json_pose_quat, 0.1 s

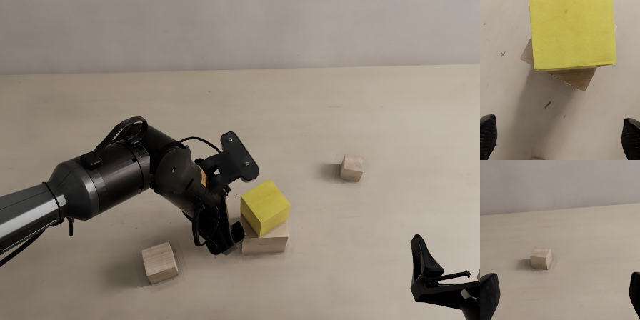R 179 -303 188, 97 1 -25, -1 -100 -6, 100. L 250 27 149, 14 -29 -95, -89 -46 0, 95. Camera -8 0 684, 56 -1 -83, -1 -100 0
{"right": {"position": [0.179, -0.303, 0.188], "rotation": [0.022, -0.790, 0.021, -0.612], "gripper": 0.100}, "left": {"position": [0.250, 0.027, 0.149], "rotation": [0.086, 0.843, -0.514, 0.137], "gripper": 0.095}}

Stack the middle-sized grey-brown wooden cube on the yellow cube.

{"left": {"position": [0.227, 0.096, 0.127], "rotation": [0.108, 0.816, -0.546, 0.156], "gripper": 0.096}}
